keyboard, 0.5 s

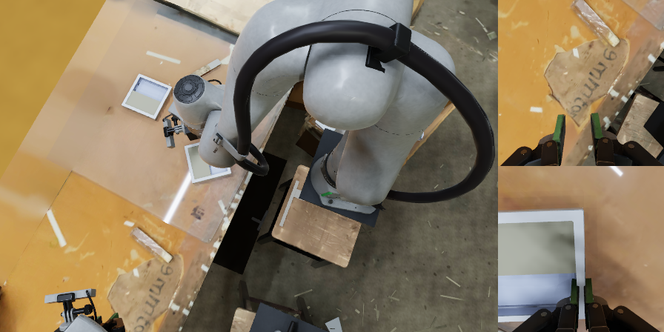R -116 984 317, 3 100 -2, -25 2 97, 9. L -307 775 -159, -4 98 19, 98 0 18, 32. Camera 1007, 0 97 23, 100 0 0

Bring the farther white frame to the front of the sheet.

R> f3 z22 L> x1
